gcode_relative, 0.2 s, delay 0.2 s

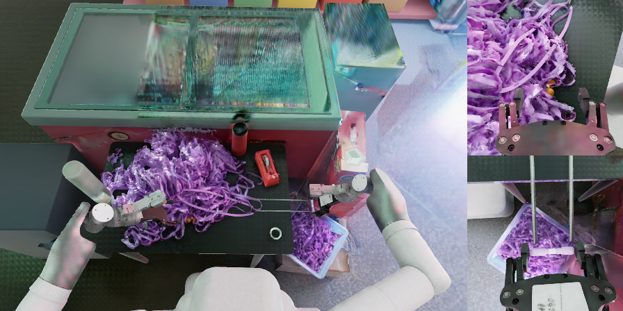R 421 -329 15, 0 49 -87, 100 1 0, 59. L 347 211 152, 29 -71 -65, -93 -37 0, 69. Camera 52 11 1128, 47 -1 -88, 1 -100 1

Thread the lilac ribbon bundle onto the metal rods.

T1 G91 G1 X-0.2 Y0.4 Z0.1 A0.0 B0.0 C0.0 S56.8
T2 G91 G1 X0.0 Y0.0 Z0.0 A0.0 B0.0 C0.0 S69.1
